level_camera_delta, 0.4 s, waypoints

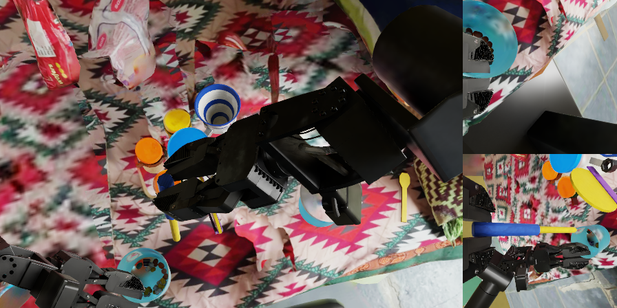R -77 498 144, -74 67 0, -19 -21 -96, 19. L -178 797 18, 68 70 -21, -37 8 -93, 7. Camera 865, 0 94 35, 100 0 0

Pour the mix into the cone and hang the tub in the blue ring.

R533467524505489501481 L500500500500500500493
